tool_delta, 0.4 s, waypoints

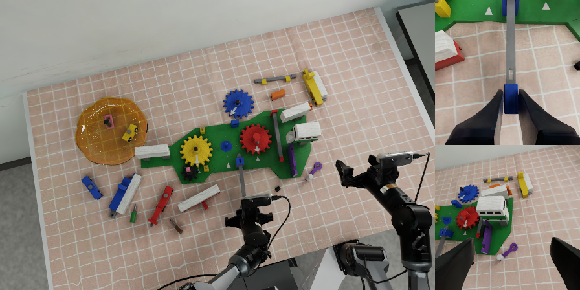R 375 922 197, -22 69 69, 97 13 18, 90. L 93 1130 90, -4 86 51, 99 -2 11, 17. Camera 1180, 0 97 26, 100 0 0

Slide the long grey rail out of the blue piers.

R500500500500500500499 L487500491501499502483
